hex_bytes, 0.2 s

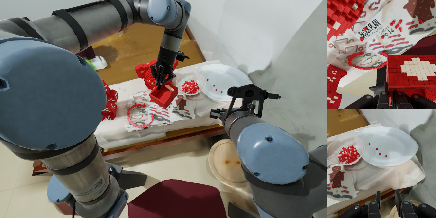R 176 454 214, 16 78 60, 97 0 -26, 27. L -91 480 378, -39 76 -51, 79 0 -61, 7. Camera 654, -12 88 47, 99 14 0

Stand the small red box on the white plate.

7E779F85980581B804AEE85886C7FD81880281FFF7
